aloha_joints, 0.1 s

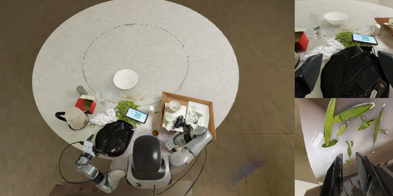R joints -86 -67 126 -43 0 52 35, 187 -213 20, 14 -22 -97, 82 57 -1, 18. L joints 16 20 76 -37 -20 47 -84, 164 289 176, 90 -35 -24, -35 -93 4, 82. Camera -89 9 1140, 48 -1 -88, -1 -100 0
[0.282, 0.350, 1.318, -0.654, -0.350, 0.818, -1.468, 1.00, -1.497, -1.166, 2.200, -0.745, -0.006, 0.916, 0.604, 0.22]

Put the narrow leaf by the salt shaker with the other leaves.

[0.282, 0.350, 1.318, -0.654, -0.350, 0.818, -1.468, 1.00, -1.514, -1.203, 2.193, -0.798, -0.006, 0.926, 0.609, 0.22]
